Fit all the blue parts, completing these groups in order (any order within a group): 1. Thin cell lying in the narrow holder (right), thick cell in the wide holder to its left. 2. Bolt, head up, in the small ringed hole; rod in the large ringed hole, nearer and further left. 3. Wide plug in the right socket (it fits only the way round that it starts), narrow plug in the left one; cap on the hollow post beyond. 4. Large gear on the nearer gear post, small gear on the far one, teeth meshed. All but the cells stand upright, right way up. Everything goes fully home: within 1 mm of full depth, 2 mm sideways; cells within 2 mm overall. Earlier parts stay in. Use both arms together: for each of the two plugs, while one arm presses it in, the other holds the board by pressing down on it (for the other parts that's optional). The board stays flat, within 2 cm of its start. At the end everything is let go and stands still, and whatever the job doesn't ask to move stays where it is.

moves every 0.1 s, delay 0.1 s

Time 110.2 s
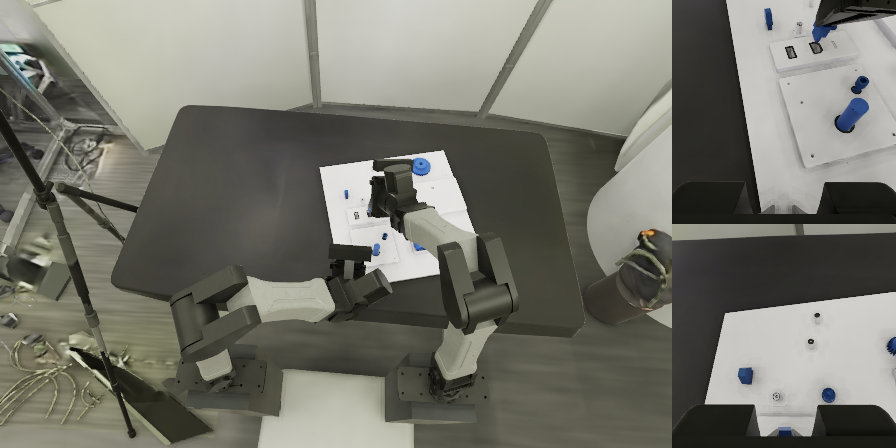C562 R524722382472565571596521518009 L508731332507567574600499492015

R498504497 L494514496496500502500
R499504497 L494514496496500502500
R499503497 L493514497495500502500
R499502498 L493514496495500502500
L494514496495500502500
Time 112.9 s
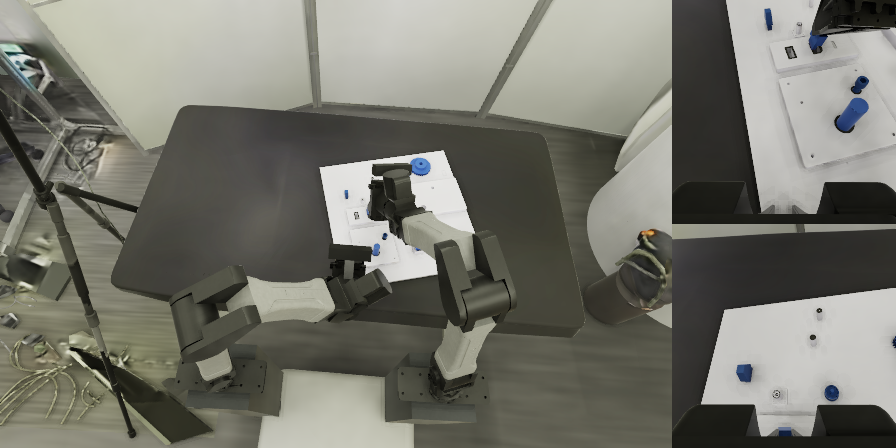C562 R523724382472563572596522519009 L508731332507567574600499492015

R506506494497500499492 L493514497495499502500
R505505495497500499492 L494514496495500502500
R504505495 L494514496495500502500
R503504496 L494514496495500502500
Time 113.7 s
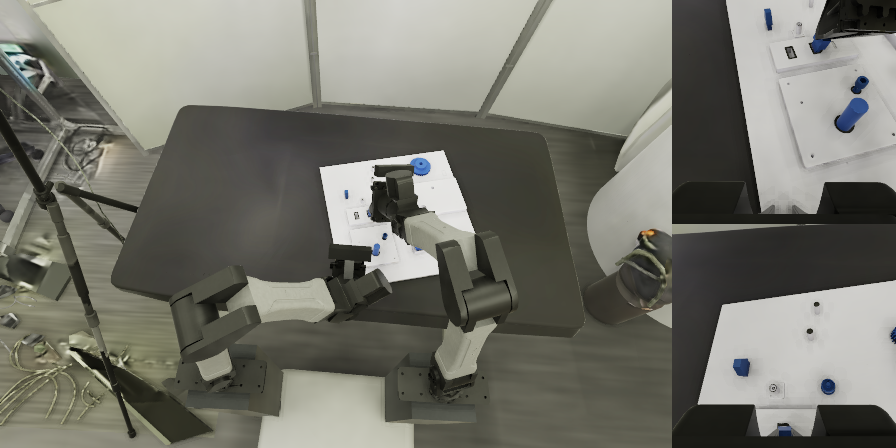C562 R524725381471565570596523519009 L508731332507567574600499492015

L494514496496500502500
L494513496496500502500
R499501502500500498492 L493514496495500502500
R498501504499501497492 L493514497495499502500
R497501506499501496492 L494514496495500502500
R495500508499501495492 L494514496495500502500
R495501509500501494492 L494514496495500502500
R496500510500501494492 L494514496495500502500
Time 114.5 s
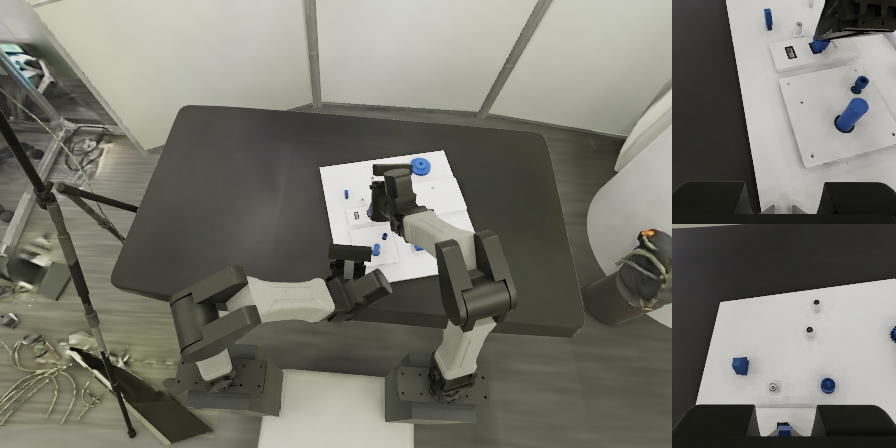C562 R524725381473567569596520518009 L508731332507567574600499492015

R497501510500501493492 L494514496495500502500
R496501510499501493492 L494514496495500502500
R496501510499502492492 L494513496496500502500
R496501510500502492492 L494513496496500502500
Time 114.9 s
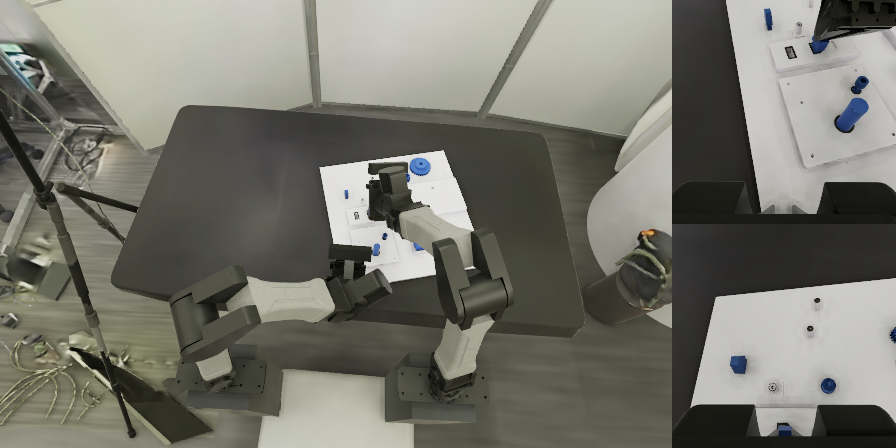C562 R524726381478571567597514517009 L508731332507567574600499492015

R496501510500502492492 L494514496495500502500
R496500510500501493492 L494514497495500502500
R496500510500501493492 L494514496495500502500
R496500510500501493492 L494514496495500502500
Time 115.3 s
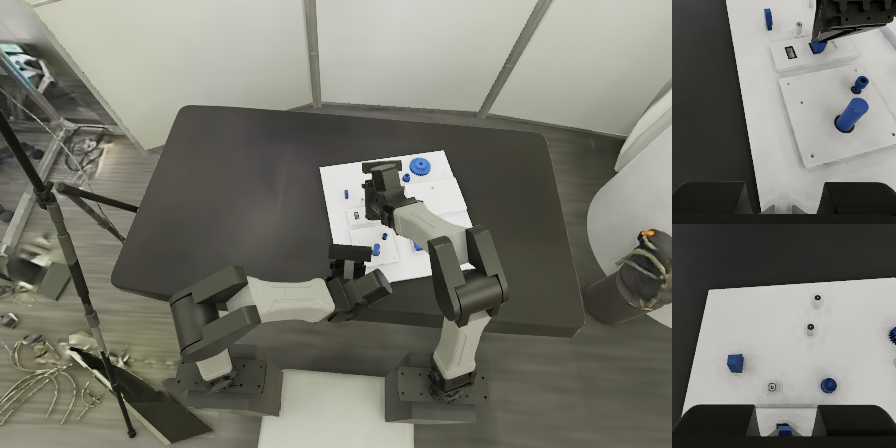C562 R524727381482574565598509517009 L508731332507567574600499492015

R497501509500501493492 L494514496495500502500
R497503507500501494492 L494514496495500502500
R497503507501501495492 L494514496496500502500
R498503507501501496492 L494513496496500502500
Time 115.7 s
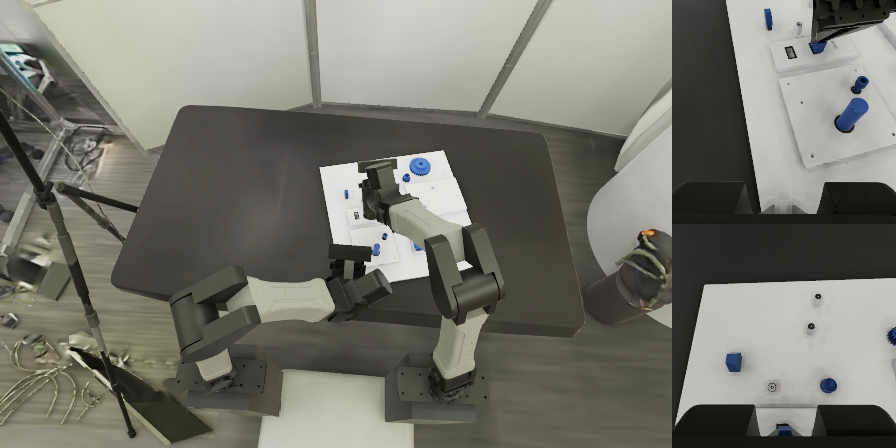C562 R523727381486575564599504517009 L508731332507567574600499492015

R498503507 L493514496495499502500
R497503507 L493514497495499502500
R496503506 L494514496495500502500
R496503506 L494514496495500502500
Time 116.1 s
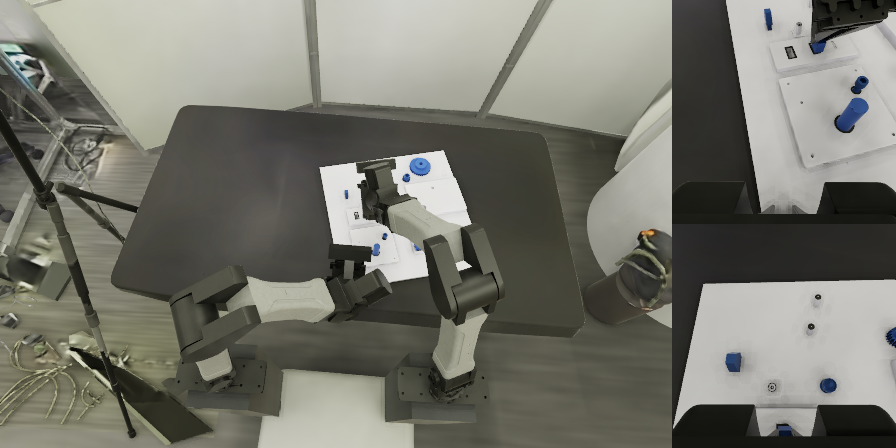C562 R523727381488575564599502516009 L508731332507567574600499492015

R497503505 L494514496495500502500
R497503505 L494514496495500502500
R497503505 L494514496495500502500
R496503505 L494514496495500502500
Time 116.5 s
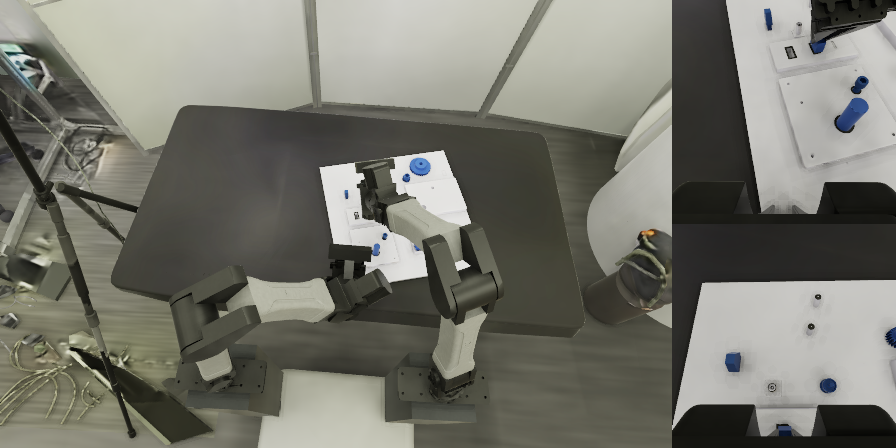C562 R523727381488576564599501516009 L508731332507567574600499492015

R496503505 L494514496495500502500
R496503505 L494514496495500502500
R497503505 L494514496495500502500
R497503505 L494513496496500502500
R496503505 L494514496496500502500
R496503505 L494513496495500502500
R498498505 L493514496495499502500
R499493505 L494514496495500502500
R498491506501500500520 L494514496495500502500
R498490506501500500520 L494514496495500502500
R498489507502500501518 L494514496495500502500
R494482514506500503500 L494514496495500502500
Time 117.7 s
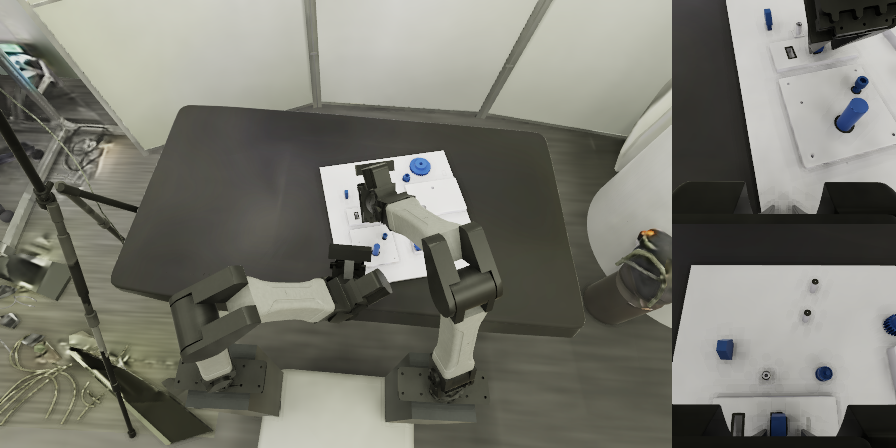C562 R525729379491579560599499516030 L508731332507567574600499492015

R492476514507500504500 L494514496495500502500
R492469514509500505500 L494514496495499502500
R493457514509500505500 L494513496496499502500
R493446514509500505500 L494513497496500502500
R488439520510500505500 L494514497495499502500
R481432530513500506500 L494514496495500502500
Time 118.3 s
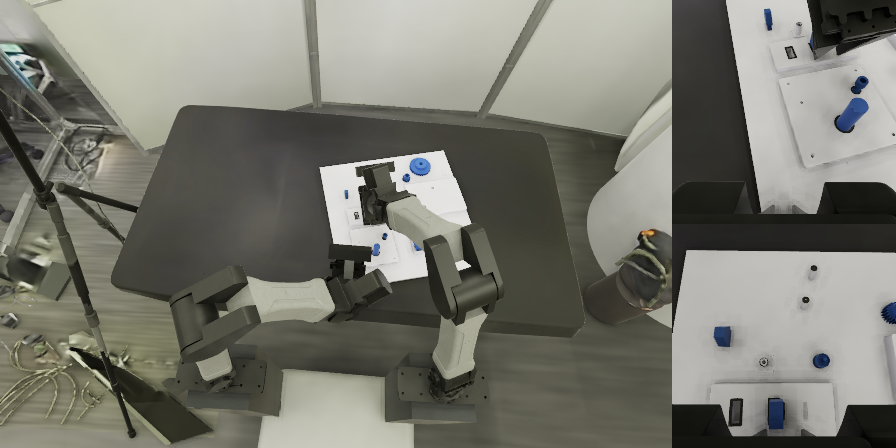C562 R526726376493583555599497516029 L508731332507567574600499492015

R481436533515500507500 L494514496495500502500
R477446532513500507500 L494514496495500502500
R473456529509501506500 L494514496495500502500
R467462532505501506500 L494514496495500502500
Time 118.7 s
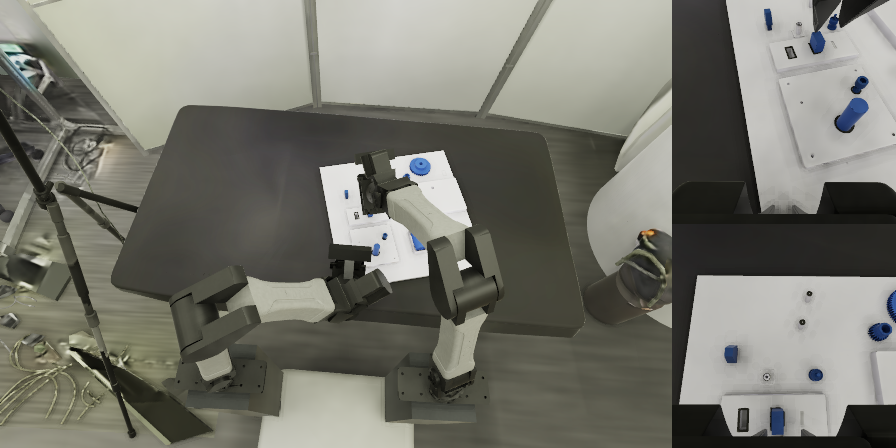C562 R525718380494582557599497516029 L508731332507567574600499492015

R463471532501502506500 L494514496495500502500
R463478530498503505500 L494514496495500502500
R464480531497504505500 L494514496495500502500
R465485531501504506500 L494514496495500502500
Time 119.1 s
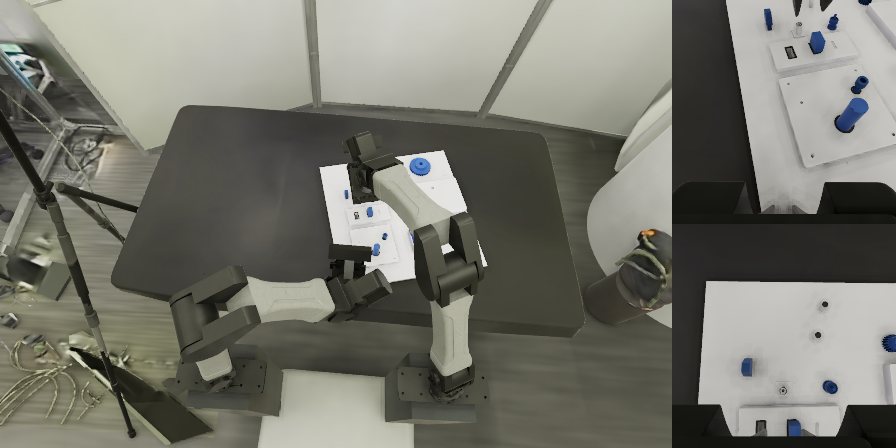C562 R518719384498590544599495515029 L508731332507567574600499492015

R467489530505503508500 L494513496495500502500
R471491524506503507500 L494514496495500502500
R476487519506502507500 L494513496496500502500
R478486518507502507500 L494513496496500502500
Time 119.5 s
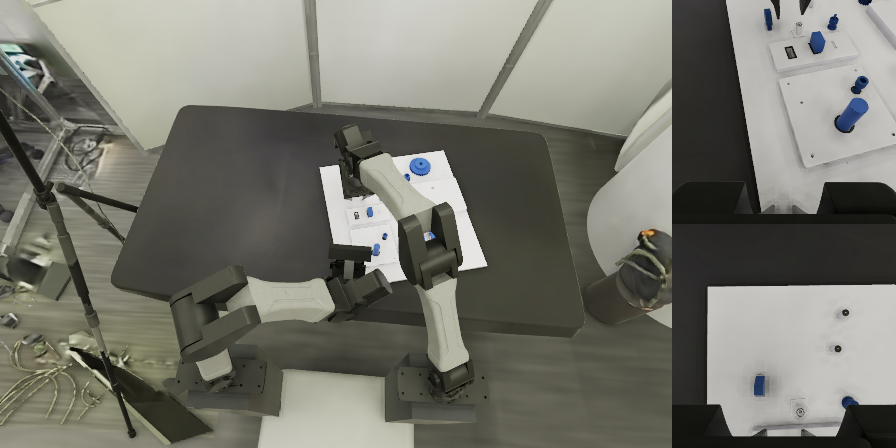C562 R514723387499591541599495514029 L508731332507567574600499492015

R479485518508501507500 L493514497495499502500
R479486518508501507500 L493514497495499502500
R479487518508501507500 L494514496495500502500
R478487518509501507500 L494514496495500502500
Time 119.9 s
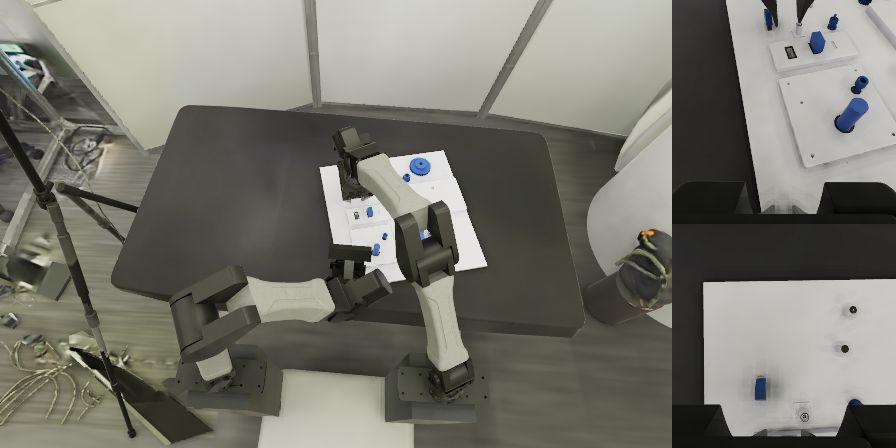C562 R514726387499592539599495513029 L508731332507567574600499492015

R477486519509501507500 L494514496495500502500
R478486518509501507500 L494514496495500502500
R479486517509501507500 L494514496495500502500
R480483518509501507500 L494513496495500502500
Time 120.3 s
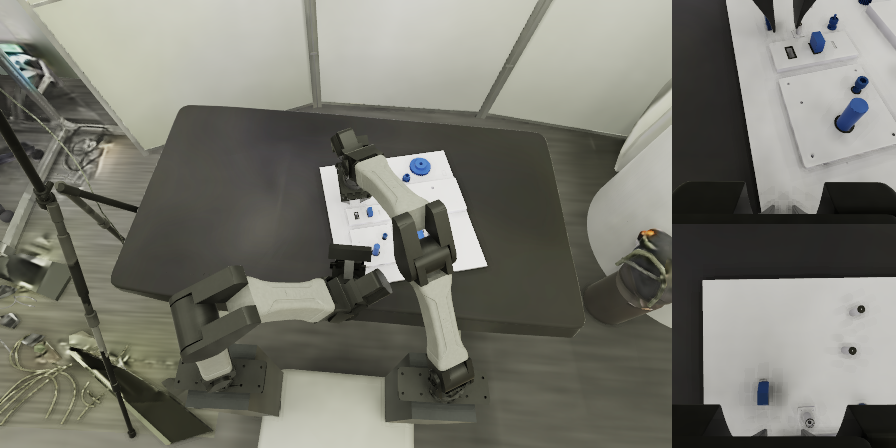C562 R513727388499592540599496513029 L508731332507567574600499492015

R481482516508501507500 L494514496495500502500
R482483515508501507500 L494513496496500502500
R482482515508501507500 L494513496496500502500
R482482515508501507500 L494514496495500502500
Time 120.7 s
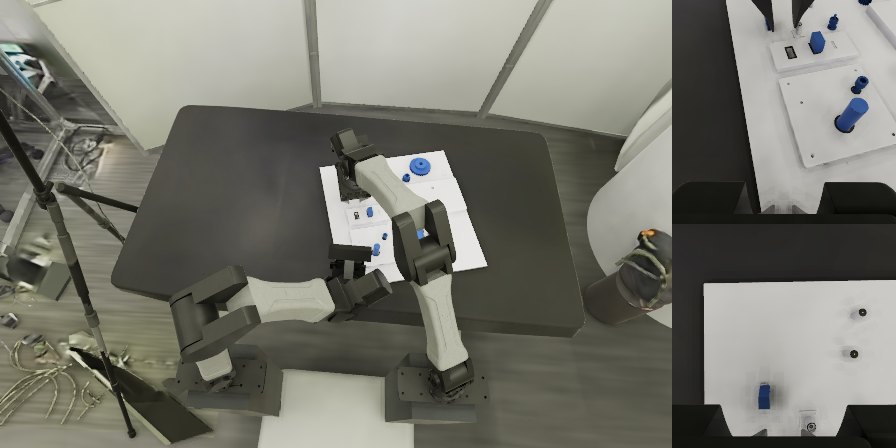C562 R512727389498591542599497513029 L508731332507567574600499492015

R484483512506501506500 L494514496495500502500
R487485510505500505500 L494514496495500502500
R492490506503500503500 L494514496495500502500
R497496502 L494514496495500502500
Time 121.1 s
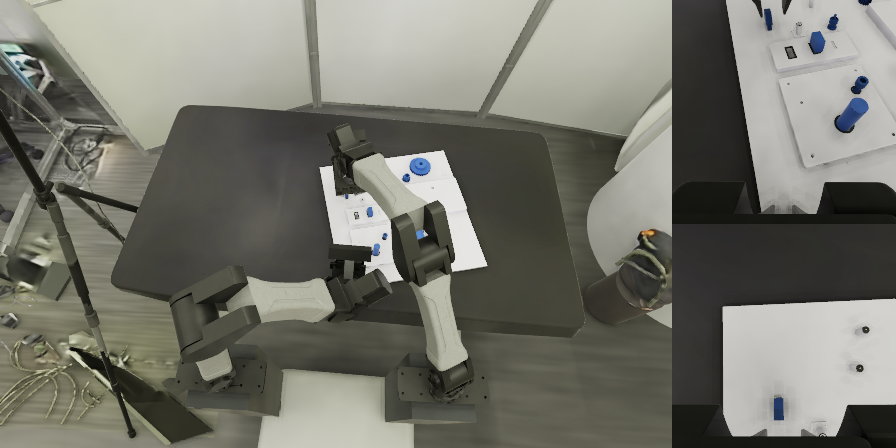C562 R509723392495589546599499512029 L508731332507567574600499492015

R499498501 L494514496495500502500
L494514496495500502500
L494513496495500502500
L494513496496500502500
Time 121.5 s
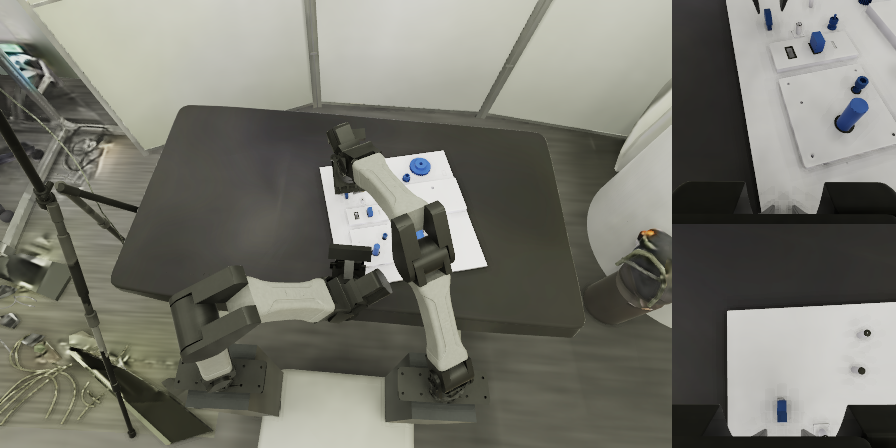C562 R508723392494588546599500512029 L508731332507567574600499492015

L494514496496500502500
L494514496495500502500
R500504503 L493514497495499502500
R500506506 L494514496495499502500
R501509507 L494514496495500502500
R502512505 L494514496495500502500
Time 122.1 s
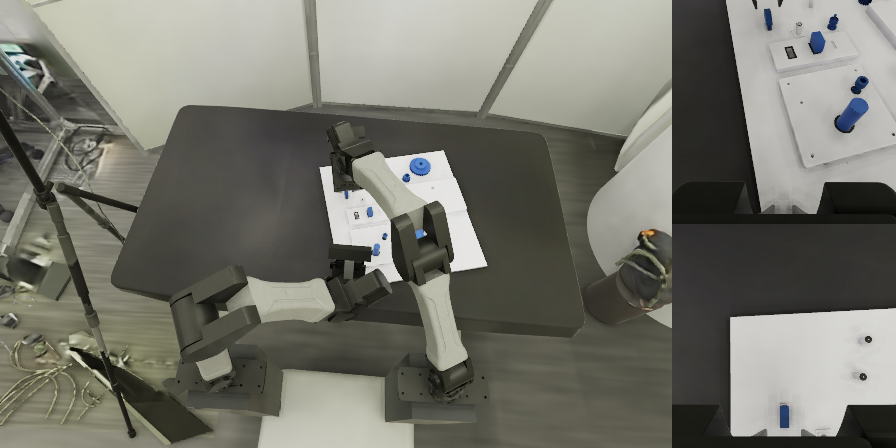C562 R507723394494588548599501512029 L508731332507567574600499492015

R503513504 L494514496495500502500
R503513504 L494514496495500502500
R503512504 L494514496495500502500
R503510504 L494514496495500502500
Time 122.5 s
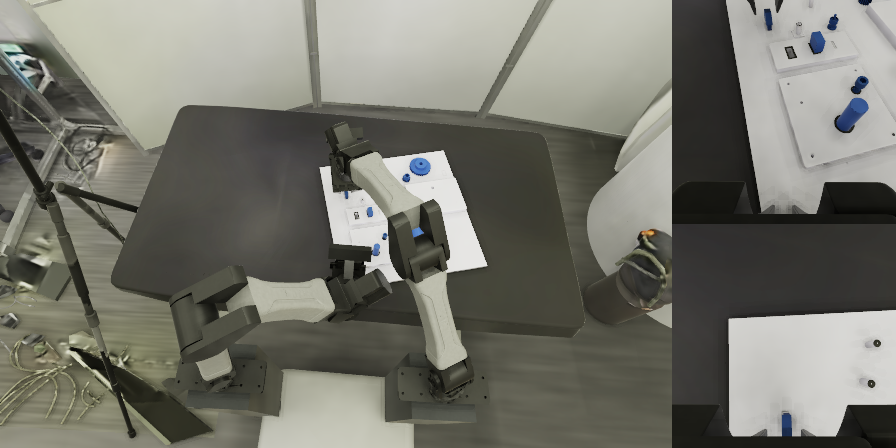C562 R507726395494589546599501512029 L508731332507567574600499492015

R503508503 L494514496495500502500
R502505503 L494513496495500502500
R502504502 L494514496495500502500
R503504502 L494514496496500502500
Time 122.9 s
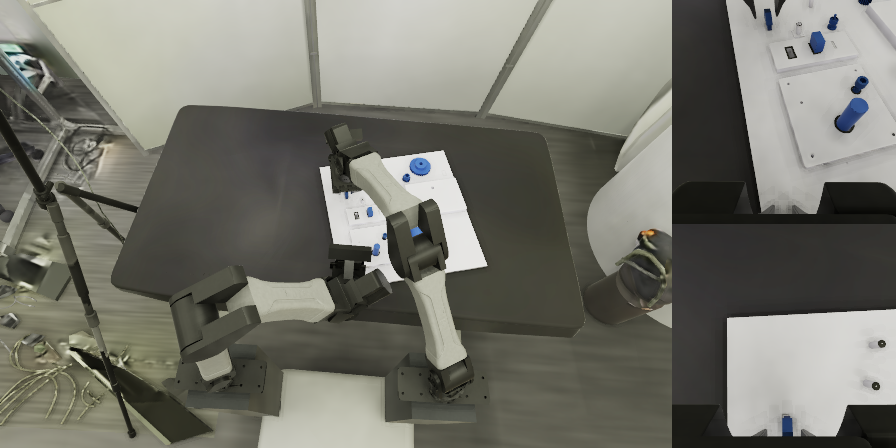C562 R507726396494588546599501512029 L508731332507567574600499492015

R503504502 L494513496496500502500
R503504501 L494514496495499502500
R503504501 L494514497495499502500
R503502501 L494514496495500502500
R503500501 L494514496495500502500
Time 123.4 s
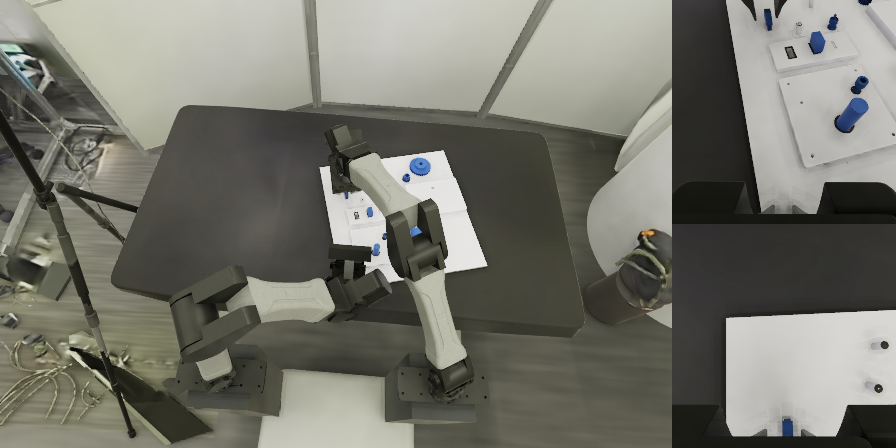C562 R507727396494589546599500512029 L508731332507567574600499492015

R503500500 L494514496495500502500
R502500500 L494514496495500502500
R502500500 L494514496495500502500
R502501500 L494514496495500502500
L494514496495500502500
L494514496495500502500
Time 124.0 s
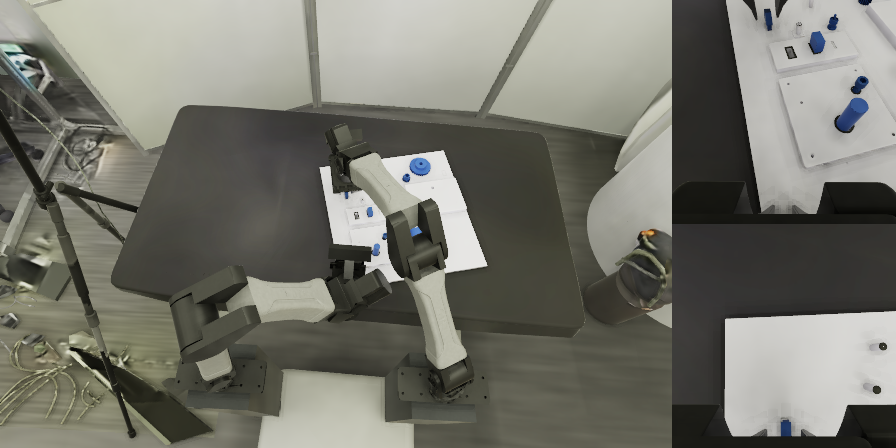C562 R507727396494589546599500512029 L508731332507567574600499492015

L494514496495500502500
L494513496495500502500
R500500499501500500471 L494514496496500502500
R500500499500500500471 L494513496496500502500
R501501498500500500486 L493514496495499502500
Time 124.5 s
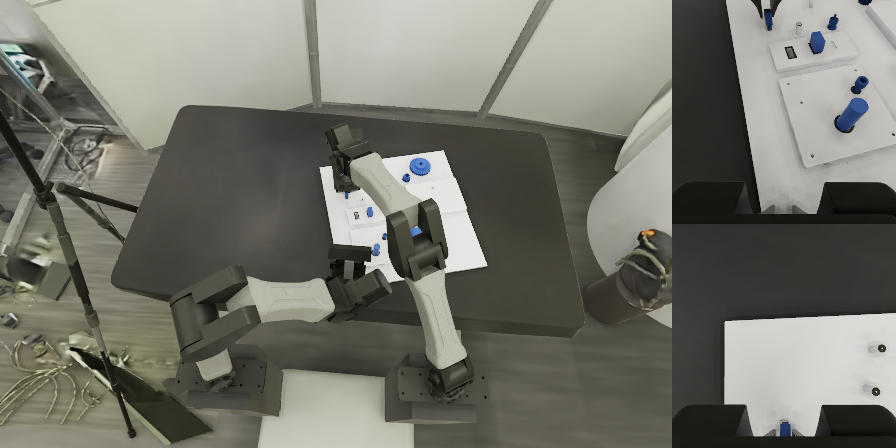C562 R507727397494588547599501512006 L508731332507567574600499492015

R501502496499500500494 L493514497495499502500
R501502496499500500494 L494514496495500502500
R501502496499500500494 L494514496495500502500
R501494496 L494514496495500502500
R501487496 L494514496495500502500
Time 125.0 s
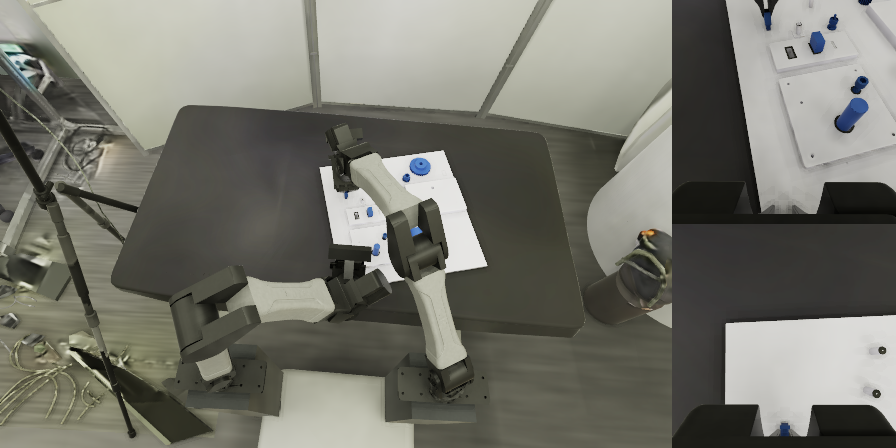C562 R507727397494588547599501512006 L508731332507567574600499492015

R501475497 L494514496495500502500
R500463499 L494514496495500502500
R498456505504500502494 L494514496495500502500
R495453511507500503494 L494514496495500502500
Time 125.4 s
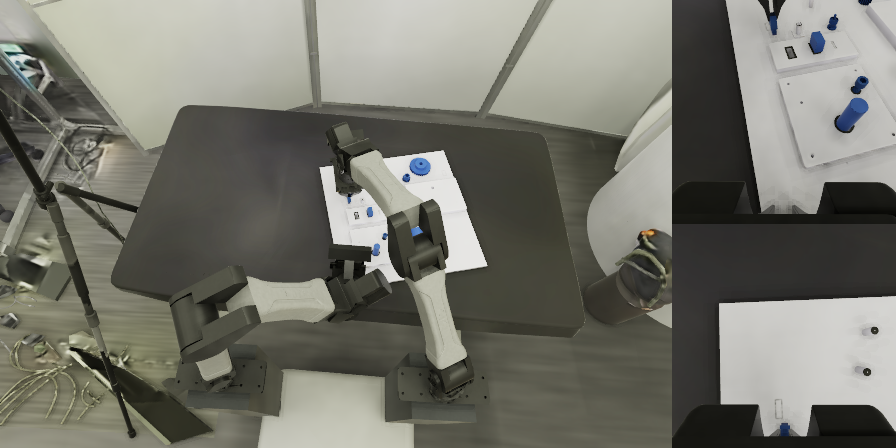C562 R509723393496591542599499512006 L508731332507567574600499492015

R498462504506500503494 L494513496495500502500
R499467501507500504494 L494513496495500502500
R501470497507500505494 L494513496495500502500
R502469494507500505494 L494514496495500502500
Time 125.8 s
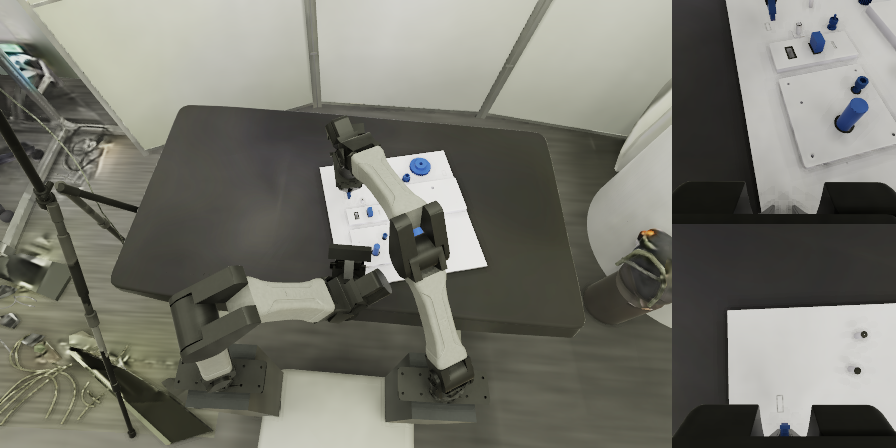C562 R509720392495590543599500513006 L508731332507567574600499492015

R503470493508499507494 L494513496496500502500
R503471492508498510494 L494513496496500502500
R504474488507498510494 L494514496495500502500
R505476487507498510494 L494514496495500502500
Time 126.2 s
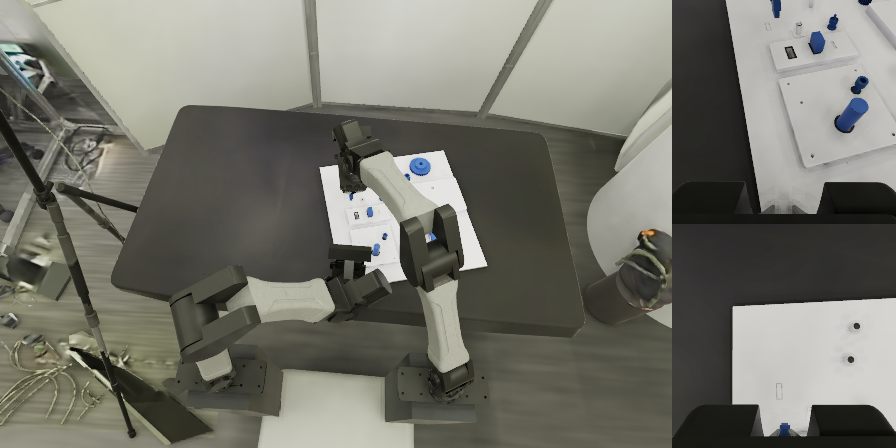C562 R511717388488587547599507513006 L508731332507567574600499492015

R504479486507497510494 L494514496495500502500
R503481485507497510494 L494514496495500502500
R502486485507497510494 L494514496495500502500
R502489486507497509494 L494514496495500502500
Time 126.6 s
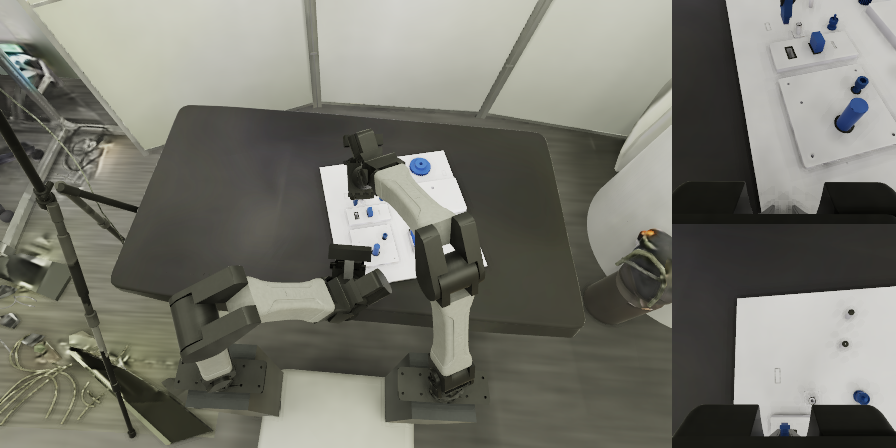C562 R514717382479583551598515515006 L508731332507567574600499492015

R501496489505497507494 L494514496495499502500
R501500493504498505494 L494513496495499502500
R500500496504499504494 L494513496496500502500
R500498497504499503494 L494514496495499502500
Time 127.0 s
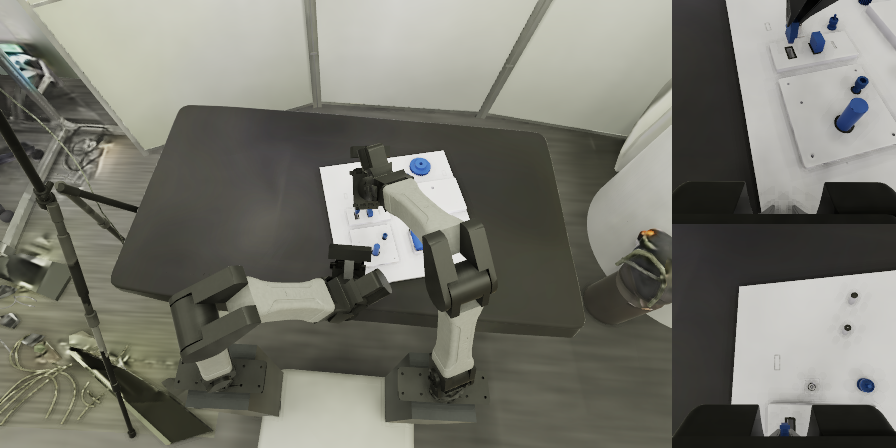C562 R515722379475582551597519517006 L508731332507567574600499492015

R499490501505499503494 L494514497495499502500
R499487504505499503494 L494514497495499502500
R499486505505500502494 L494514496495500502500
R499489505505500502494 L494514496495500502500
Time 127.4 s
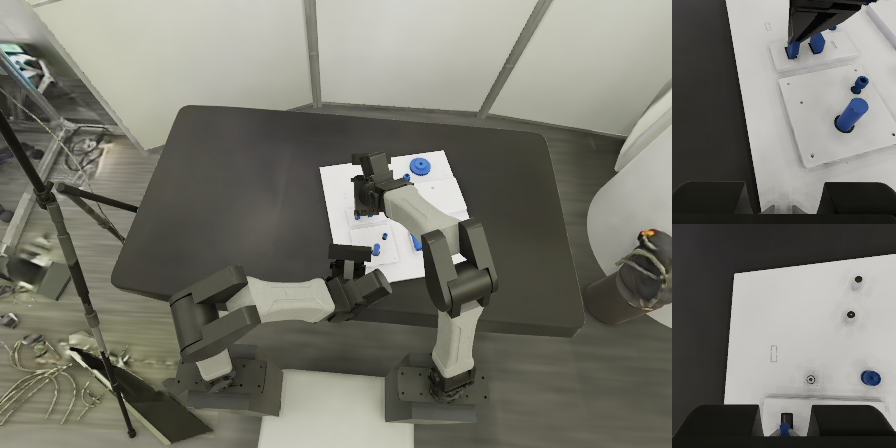C562 R515725378474582551596520517006 L508731332507567574600499492015

R499491505505500502494 L494514496495500502500
R499493504504500501494 L494514496495500502500
R500494503503500501494 L494514496495500502500
R500494502 L494514496495500502500
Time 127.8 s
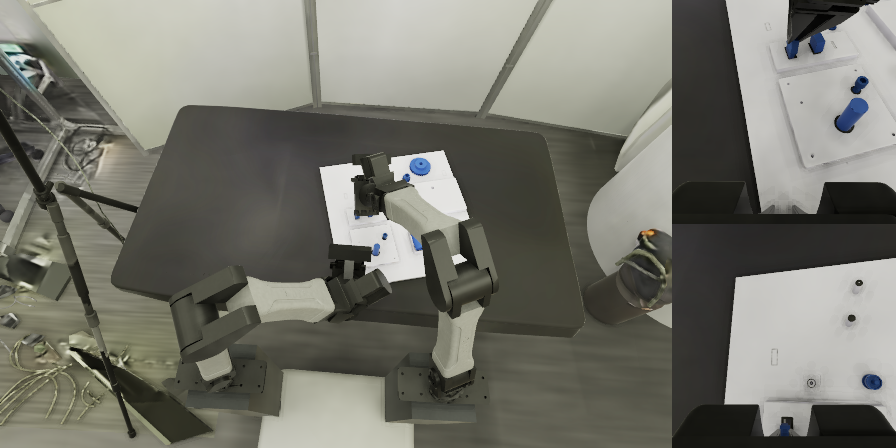C562 R515725379473581553596521518006 L508731332507567574600499492015

R500494502 L494514496495500502500
R500494501 L494514496495500502500
R500494501 L494513496495500502500
R500494501 L494513496495500502500
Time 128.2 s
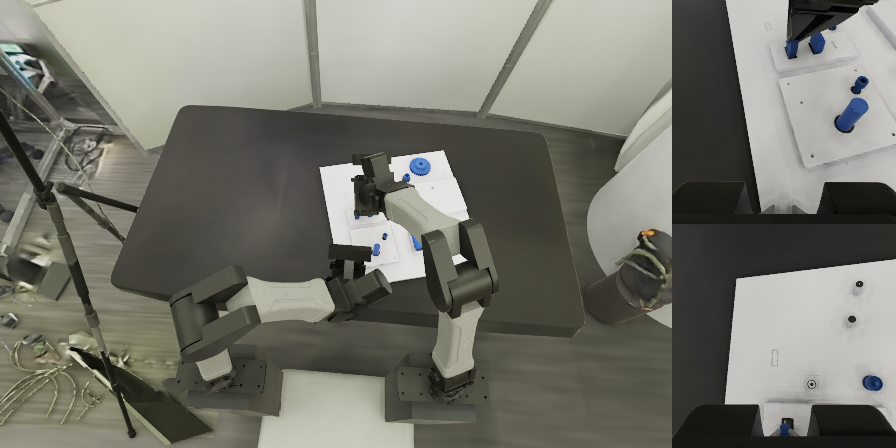C562 R515725379473580553596521518006 L508731332507567574600499492015

R500494501 L494513496495500502500
R500494502 L494514496495500502500
R500494502 L494513496495500502500
R500494502 L494514496495500502500
R500494502 L494514496495500502500
R500495502 L494514496495500502500
R500497501 L494513496495500502500
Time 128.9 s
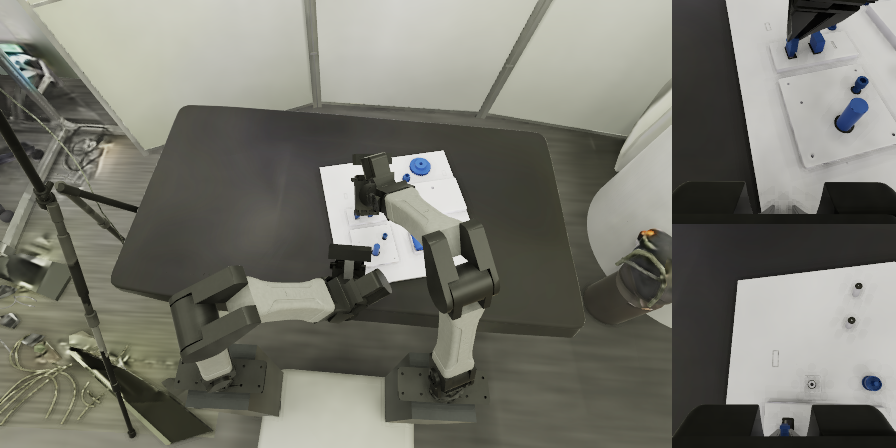C562 R515724379472580554596521518006 L508731332507567574600499492015

L494513496496500502500
L494513496495500502500
L494514496495500502500
R500499502501500500494 L494514496495500502500
R500498503503500500494 L494514496495500502500
R501498503504500501494 L494513496495500502500
R501499502504500501494 L494513496495500502500
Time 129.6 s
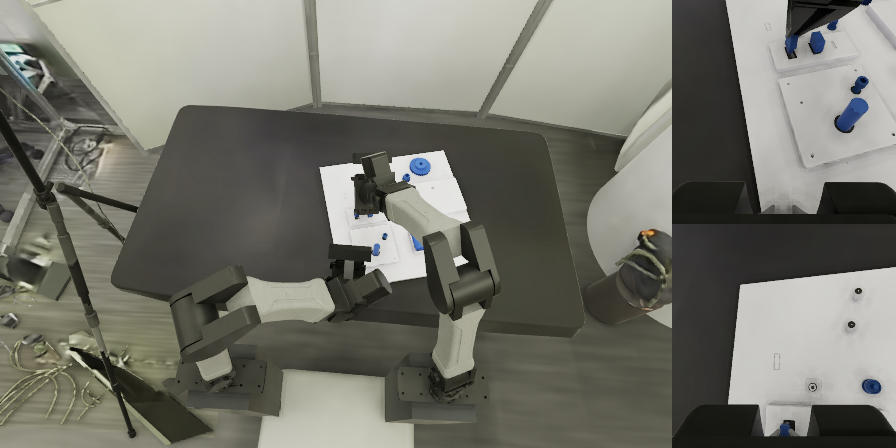C562 R514723380472578556596521519006 L508731332507567574600499492015

R502501500 L494514496495500502500
R502502499 L494513496496500502500
R501502499 L494513496495500502500
L494514496495500502500
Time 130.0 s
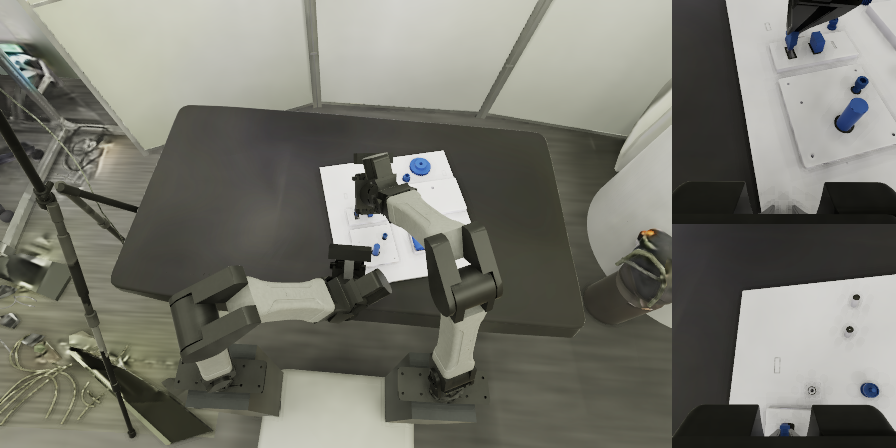C562 R515723380471577557596521519006 L508731332507567574600499492015

L494514496495500502500
L494513496495500502500
L494513496495500502500
L494513496495500502500
L494513496495500502500
L494513496495500502500
L494513496496500502500
L494513496495500502500
L494514496495500502500
R499502500 L494514496495500502500
R499503500502500500494 L494513496495500502500
R499505499 L494513496495500502500
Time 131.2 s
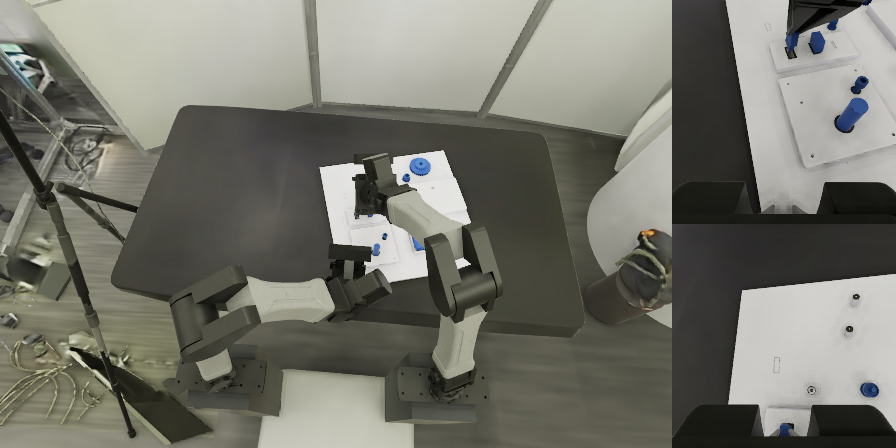C562 R515723380471576559596522519006 L508731332507567574600499492015

R500507497 L494513496496500502500
R500506498 L494513496495500502500
R501504498 L494514496495500502500
R502504498 L494514496495500502500
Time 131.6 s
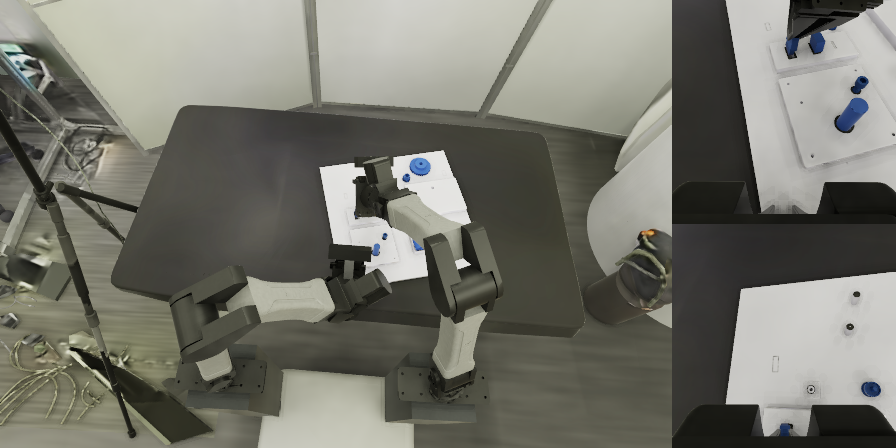C562 R515725380471575559596522520006 L508731332507567574600499492015

R503504498 L494514496495500502500
R504504498 L494514496495500502500
R504504498 L494513496495500502500
R505504497 L494513496495500502500
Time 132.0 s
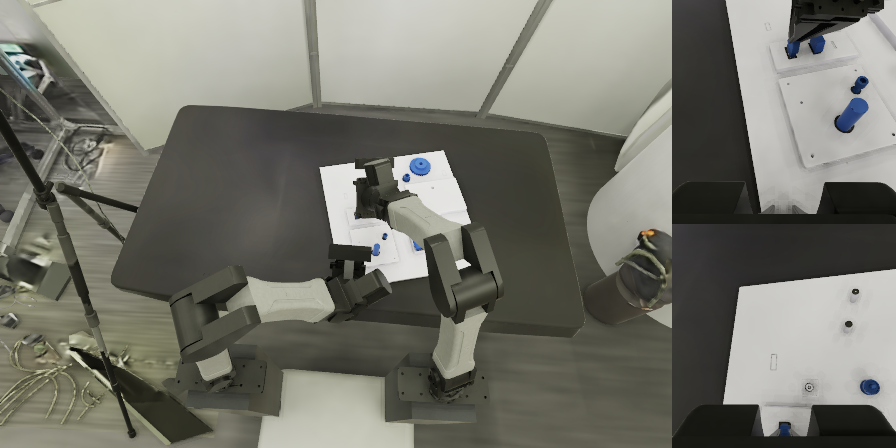C562 R515725379471575559596522520006 L508731332507567574600499492015

R506505497 L494513496495500502500
R505506497 L494514496495500502500
R504506498 L494514496495500502500
R504506497 L494513496495500502500
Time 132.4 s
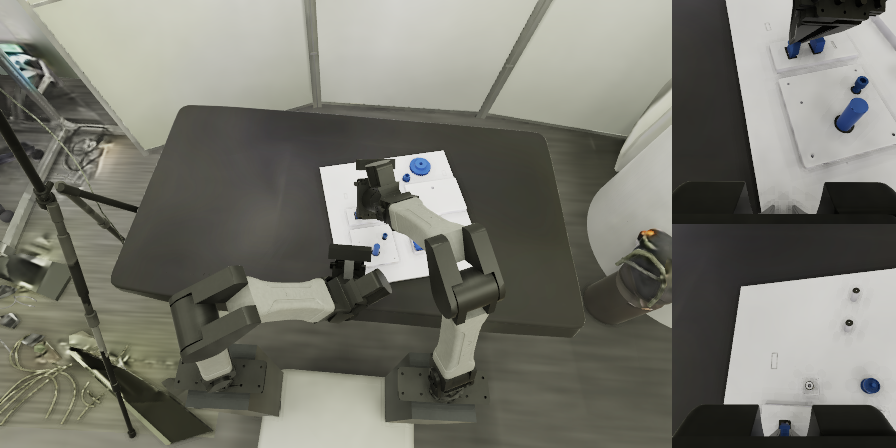C562 R515725379470574559595523520006 L508731332507567574600499492015

R504506497 L494513496495500502500
R504506498 L494513496495500502500
R504506498 L494513496495500502500
R504506498 L494513496495500502500
R504506498 L494513496495500502500
R503506498 L494513496496500502500
R503505498 L494514496495500502500
R503505498 L494514496495500502500
R503505498 L494514496495500502500
R503505498 L494513496495500502500
R503505498 L494513496495500502500
R503505498 L494513496496500502500
R503505498 L494513496495500502500
R503505498 L494514496495500502500
R503505498 L494514496495500502500
R502504498 L494514496495500502500
R502504498 L494513496495500502500
R502504498 L494514496495500502500
R502504499 L494513496495500502500
R502504499 L494513496495500502500
R502504499 L494513496495500502500
R502504499 L494514496495500502500
R502503499 L494513496495500502500
R502503499 L494513496495500502500
R502503499 L494513496495500502500
R502503499 L494513496496500502500
R502503499 L494513496495500502500
R502503499 L494514496495500502500
R502503499 L494514496495500502500
R500504499499501497494 L494514496495500502500
R499504499499501495494 L494514496495500502500
R498504500500501494494 L494513496495500502500
R496504500500502492494 L494513496496500502500
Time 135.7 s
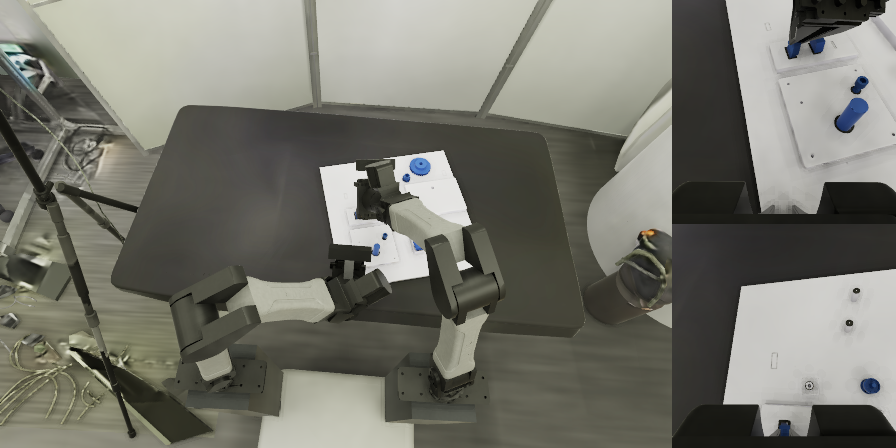C562 R515725379470574560595522520006 L508731332507567574600499492015

R496505500500502491494 L494513496495500502500
R495505500500502491494 L494514496495500502500
R495505501499501491494 L494514496495500502500
R495506501498501491494 L494514496495500502500
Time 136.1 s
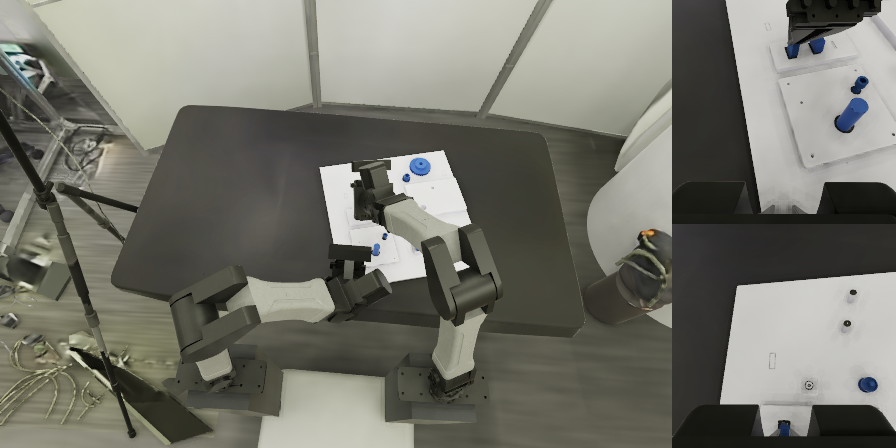C562 R515726379478576561597513518006 L508731332507567574600499492015

R495506502498501491494 L494514496495500502500
R495506502498501491494 L494513496495500502500
R495504502497500492494 L494513496495500502500
R495504503497500494494 L494513496495500502500
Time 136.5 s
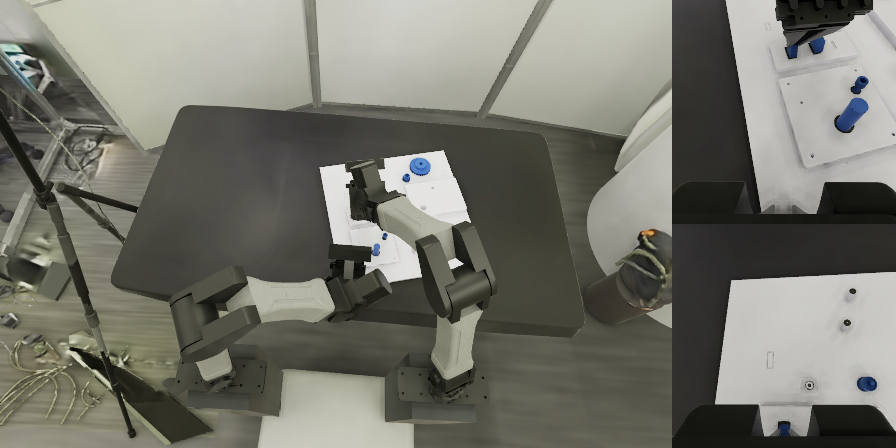C562 R515727379484578560598507517006 L508731332507567574600499492015

R495503503497500495494 L494513496496500502500
R494503503497500495494 L494513496495500502500
R494503504497500495494 L494514496495500502500
R494503504497500495494 L494514496495500502500
